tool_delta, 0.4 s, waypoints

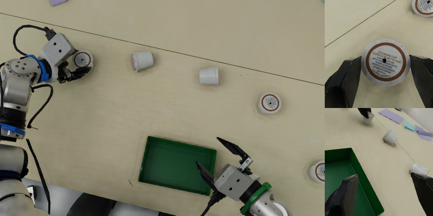R 99 724 83, -62 34 71, 62 -33 71, 63. L -196 800 317, 60 65 46, 61 -1 -79, 51. Camera 846, 0 97 24, 100 0 0

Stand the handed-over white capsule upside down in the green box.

R523503520498506486499 L506502495500500500489
